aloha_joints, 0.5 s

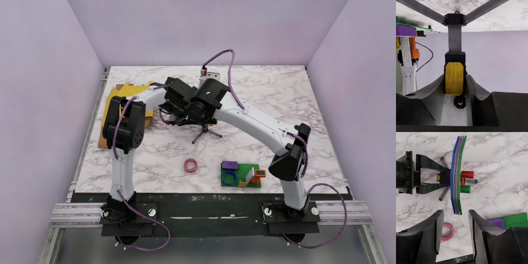R joints 59 118 127 -83 41 64, 297 13 238, 65 -17 -74, -21 -98 4, 37. L joints -19 126 92 -50 52 -95, 356 22 102, -20 -77 -61, 96 -27 2, 26. Camera -107 49 848, 48 -1 -88, -1 -100 0
[-0.331, 2.199, 1.597, -0.876, 0.904, -1.651, 0.30, 1.022, 2.060, 2.215, -1.451, 0.711, 1.125, 0.43]

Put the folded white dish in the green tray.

[-0.327, 2.199, 1.597, -0.879, 0.898, -1.651, 0.00, 0.976, 2.049, 2.101, -1.309, 0.708, 1.077, 0.44]
